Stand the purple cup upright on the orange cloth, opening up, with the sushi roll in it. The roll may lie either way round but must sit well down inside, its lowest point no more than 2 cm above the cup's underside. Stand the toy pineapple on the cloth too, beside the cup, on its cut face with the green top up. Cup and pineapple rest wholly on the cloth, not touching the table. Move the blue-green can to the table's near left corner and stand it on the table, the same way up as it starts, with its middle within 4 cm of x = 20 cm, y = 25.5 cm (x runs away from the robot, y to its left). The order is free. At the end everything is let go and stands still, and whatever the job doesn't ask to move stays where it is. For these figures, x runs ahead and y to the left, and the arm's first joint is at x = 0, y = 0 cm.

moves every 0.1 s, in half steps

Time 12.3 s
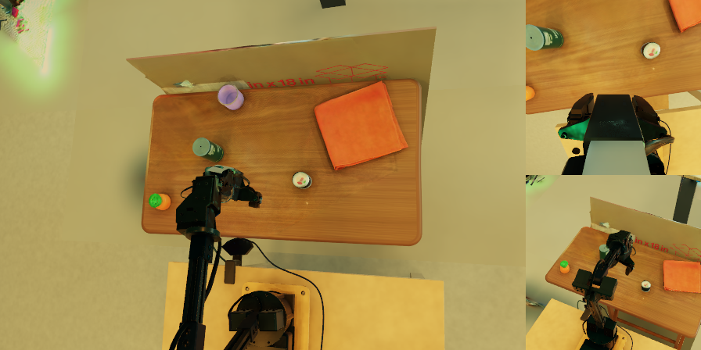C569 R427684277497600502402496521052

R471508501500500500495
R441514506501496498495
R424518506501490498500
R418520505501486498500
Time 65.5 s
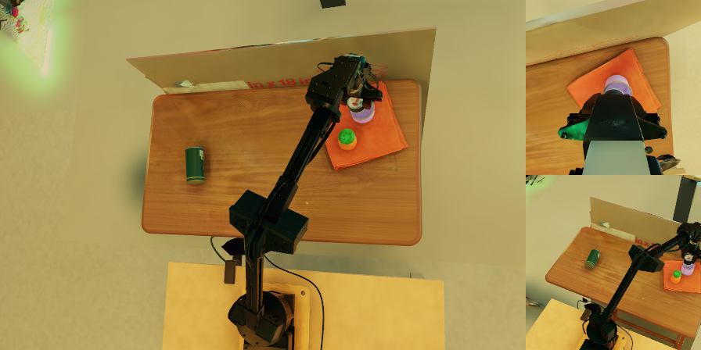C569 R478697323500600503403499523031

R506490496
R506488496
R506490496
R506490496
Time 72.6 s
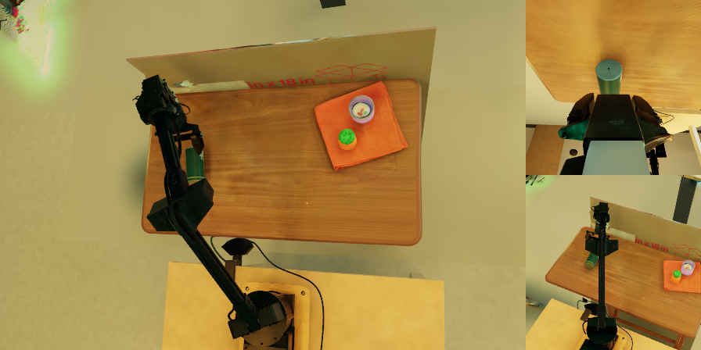C569 R388702303505580441401499490050

R485504494
R487500495
R489500495
R491500496
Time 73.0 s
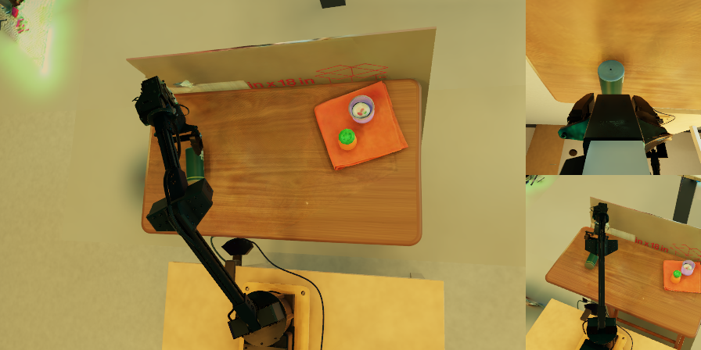C569 R387703302505580440401499490050

R493500495
R496500498
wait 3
R502504501
R506510502
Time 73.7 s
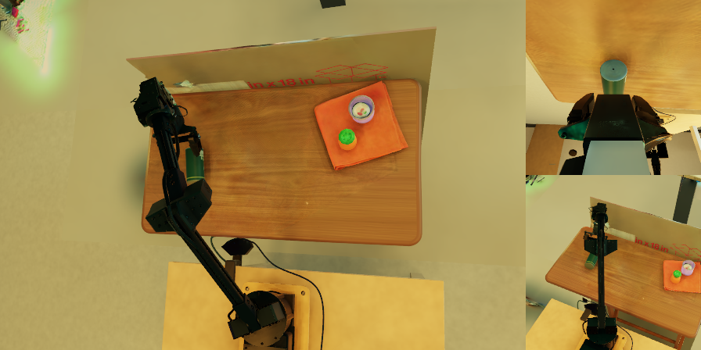C569 R387703302505580440401499490050

R507514503
R507512503
R507514503
R506516502
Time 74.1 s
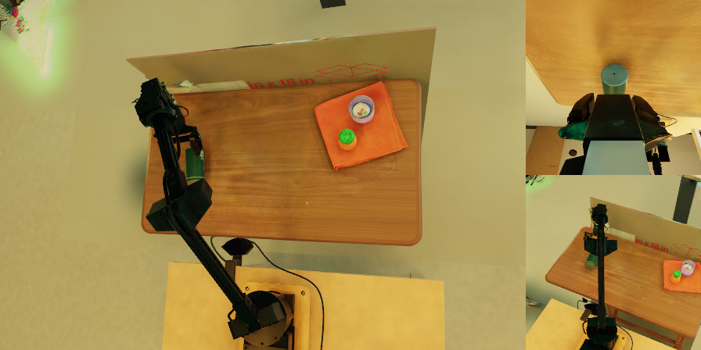C569 R386705303505581441401498490050

R506518500
R506518500
R506518500
R508518501
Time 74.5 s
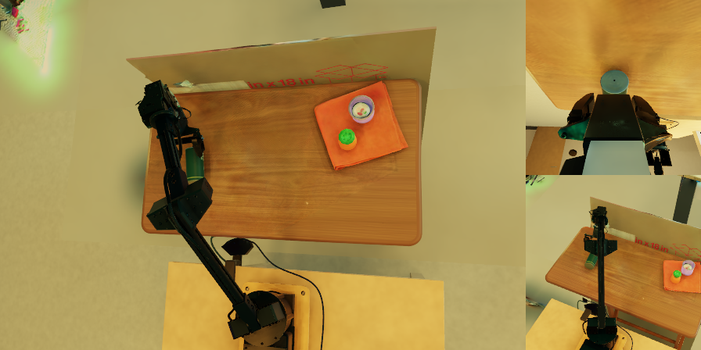C569 R386708303504581441400499491050

R508518501
R508518501
R506518500
R506518500
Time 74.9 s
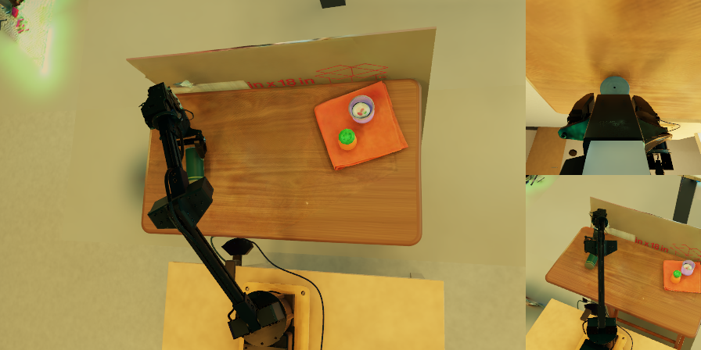C569 R386711303504581441400499491050

R506518500
R506516502
R508514501
R508512501
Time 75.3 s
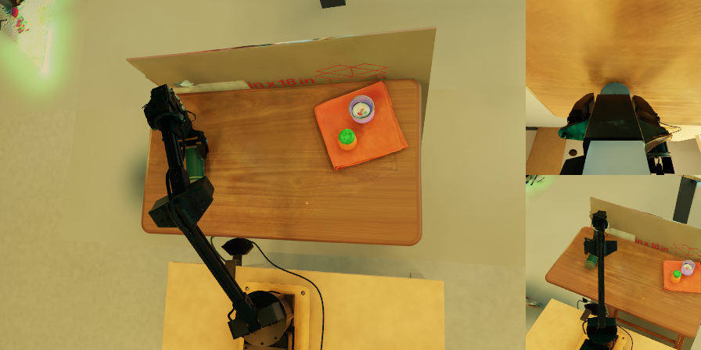C569 R386713303504581441400499491050

R506508500500500500460
R506506502500500500460
R506502502500500500461
R506502500500500500462
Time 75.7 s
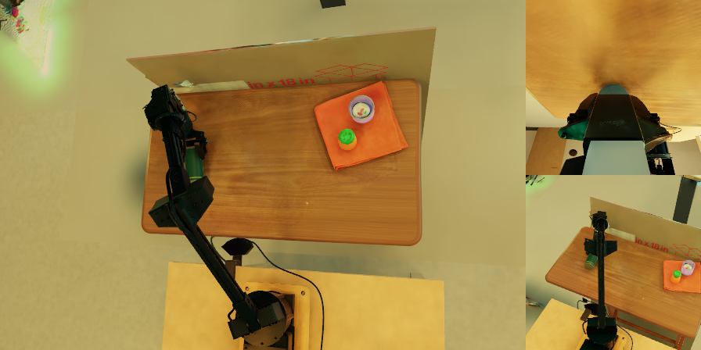C569 R386714303504581441400499491039

R506502500500498500462
R506502500
R504502502
R504502502
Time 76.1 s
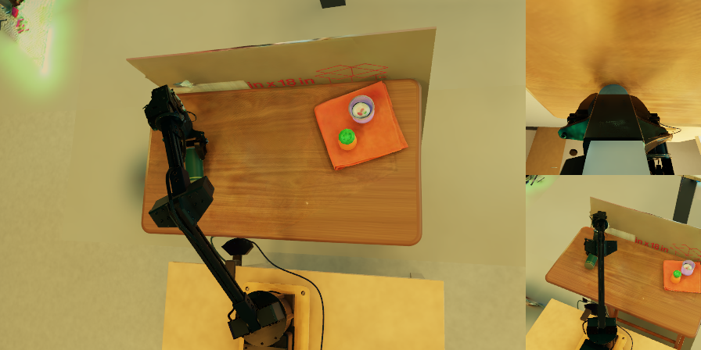C569 R386714302504581441400498491039

hold
R500488500
R502476501
R499466497515502500490
R497462497530502501490
R494458493538502503490
R489462489540504503490
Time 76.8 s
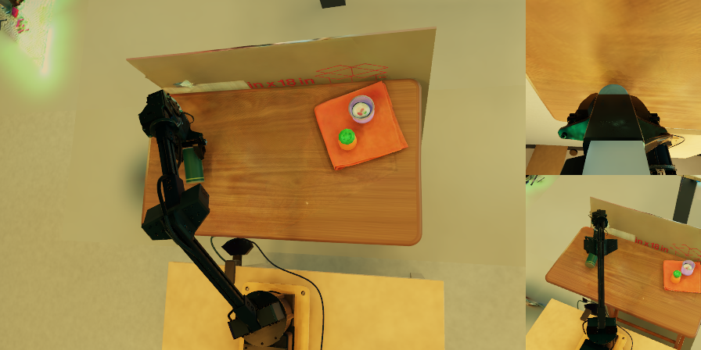C569 R387710302501590456400498493039

R485470479538502503490
R481470473539502501490
R478470469539502501490
R476470469538500503490
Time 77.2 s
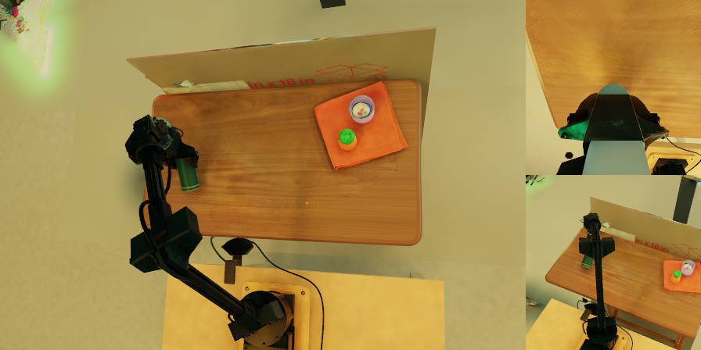C569 R384706298500598481400499495039

R476474464538500503490
R475476462539502501490
R474476459539500501490
R472478458538500503490
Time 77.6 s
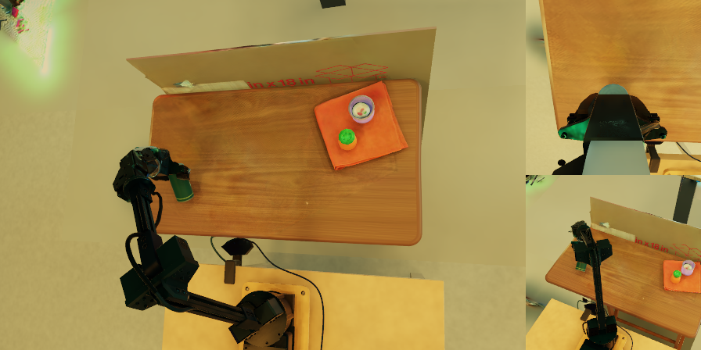C569 R381704291500600507400500499039

R472478458538500503490
R472480458536498502490
R470484457537498500490
R472486458539498501490
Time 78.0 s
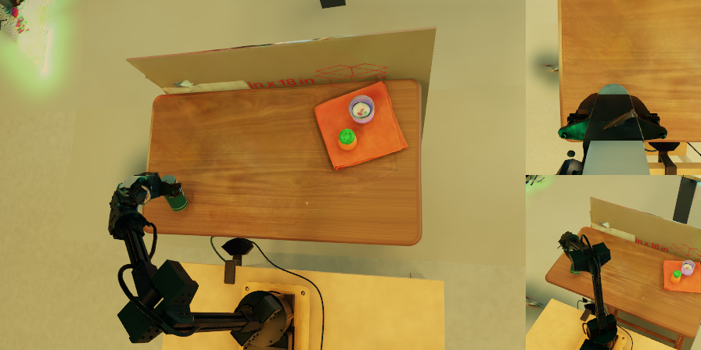C569 R377702285502594533400502502039

R470488457538498503490
R471488460536498502490
R472490463537496500490
R475492466537496500490
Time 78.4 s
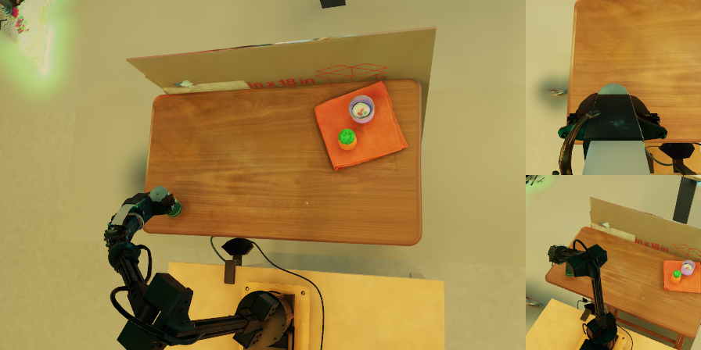C569 R373700279503582557400501504039

R484494476522496500490
R487496479522498498490
R493498486531504498490
R493500486520500498490
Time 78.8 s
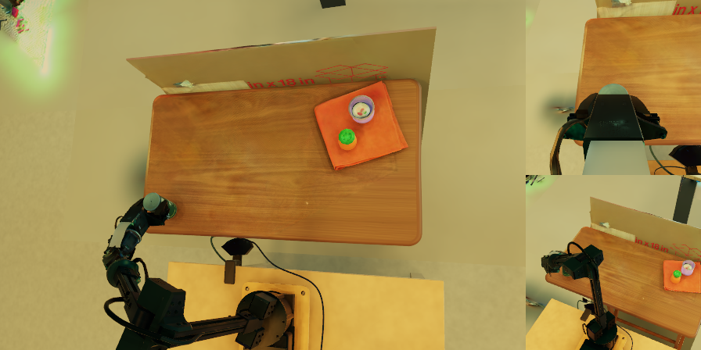C569 R371699276502572570400499504039

R492502488523500496490
R495500496533504498490
R494508493523500496490
R497514492508500497490
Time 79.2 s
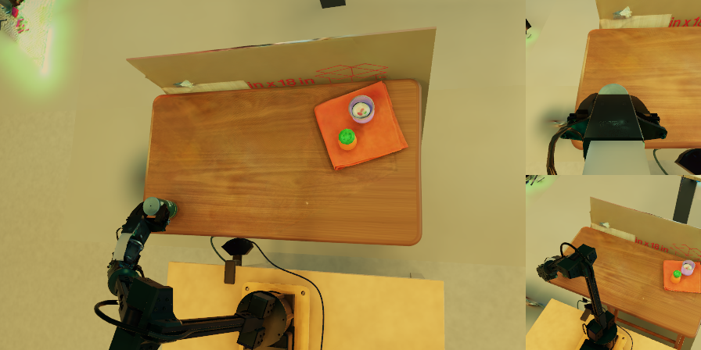C569 R370701274503561579400500504039

R499508497
R501504503
R499502502
hold
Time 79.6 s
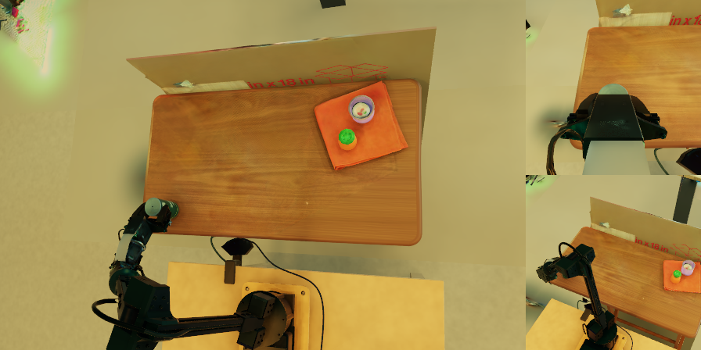C569 R370702274504561579400500505039

hold
hold
hold
hold
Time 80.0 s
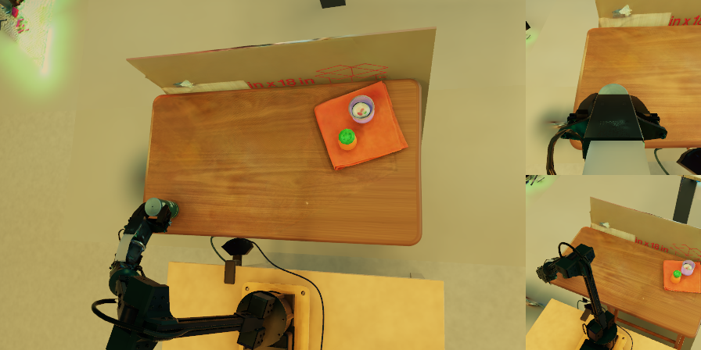C569 R370702274504560580400500505039

hold
hold
R500498500500500500514
R500498500500500500513
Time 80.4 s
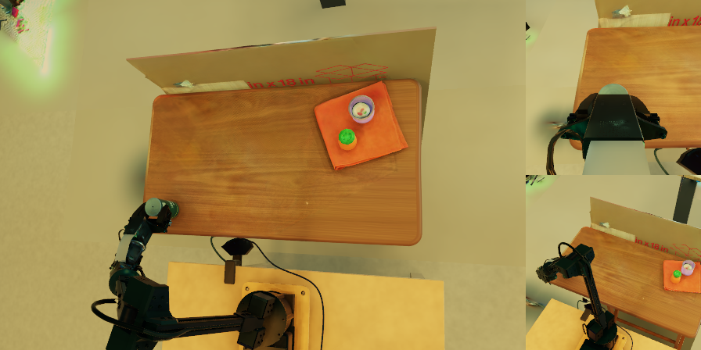C569 R370702274504560580400500505044

R500500500500500500512
hold
hold
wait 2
R500486485
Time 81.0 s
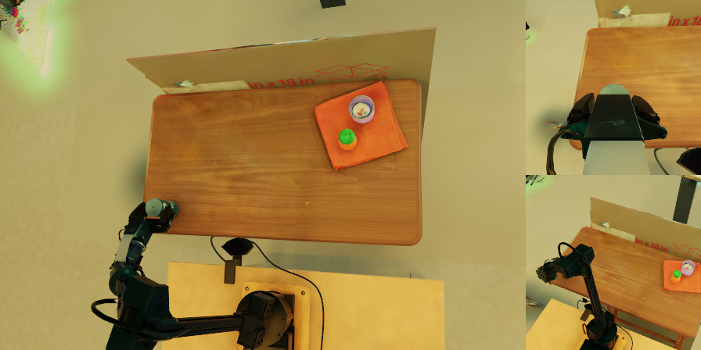C569 R371702274505560580400501505050

R498474469
R496468457
R496464453
R508466454
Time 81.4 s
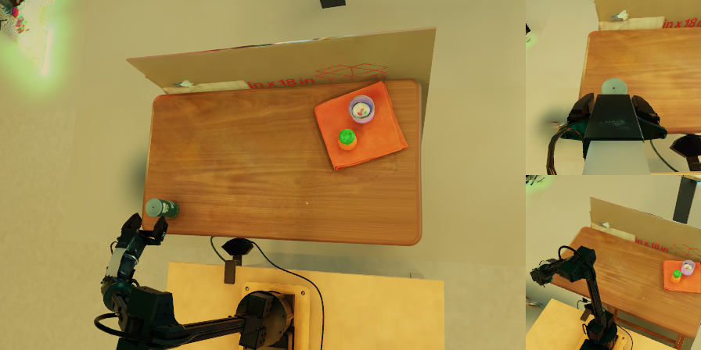C569 R370697267505559581400500506050

R521468455
R533476466
R537484478
R537490485
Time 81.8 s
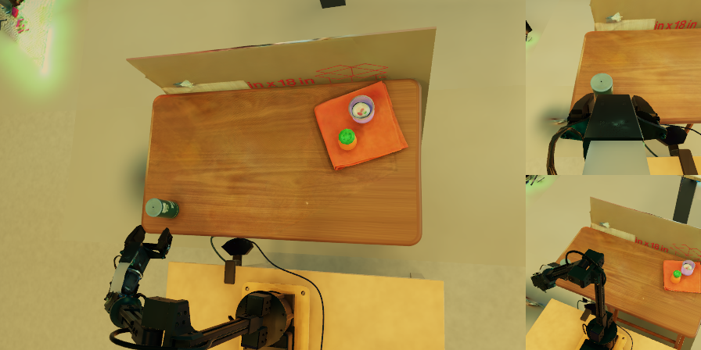C569 R376693261504559581400500505050

R522492489
R518496492
R521498496
R520500498
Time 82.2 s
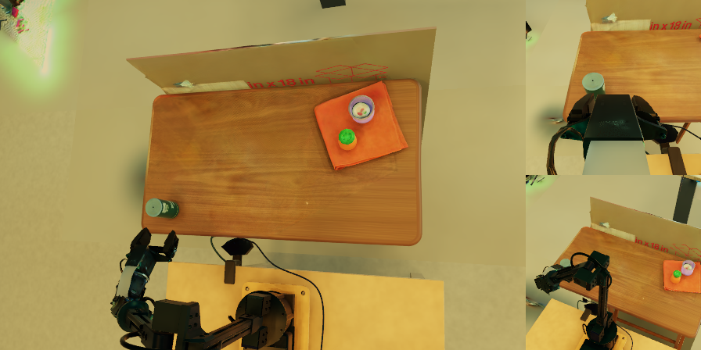C569 R380692260504559581400501505050

R519500497
R519500497
R517498496
R517498496
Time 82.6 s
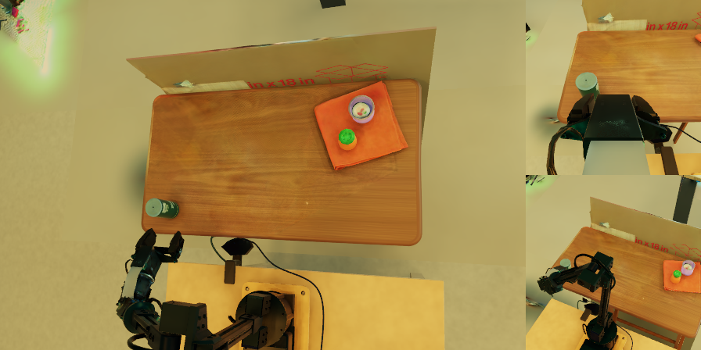C569 R383692260504559581400501504050

R512500498
R507500499
hold
hold
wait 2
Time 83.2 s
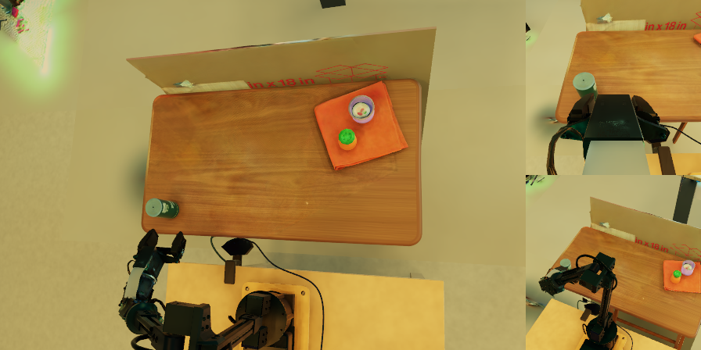C569 R384692260504559581400501504050

hold
hold
hold
hold
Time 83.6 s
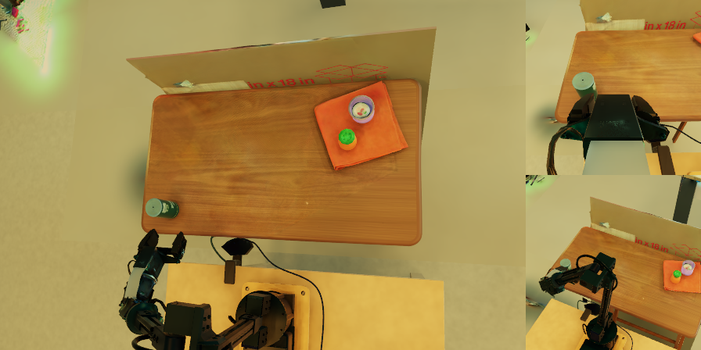C569 R384692260504559580400501505050

hold
hold
hold
hold
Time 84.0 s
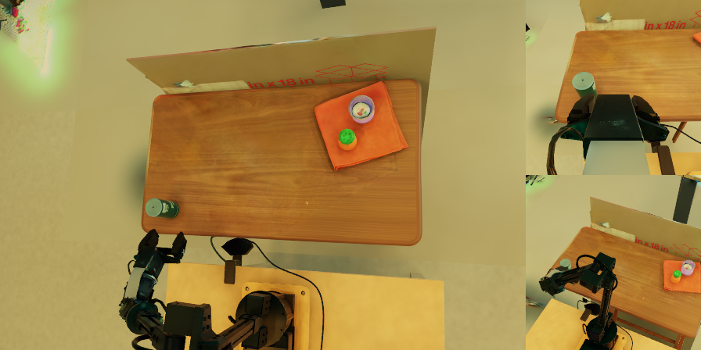C569 R384692260504559580400501505050

hold
hold
hold
hold
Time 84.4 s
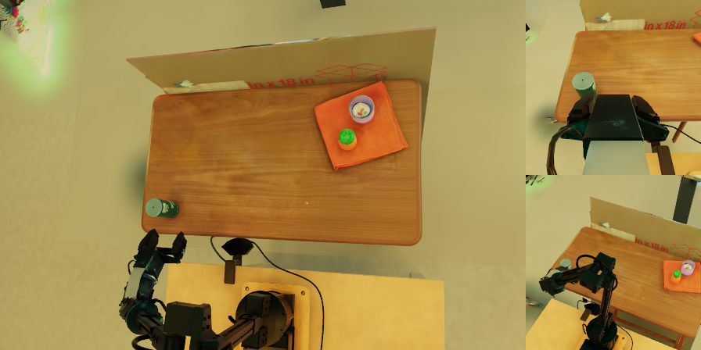C569 R384692260504559580400501505050

done
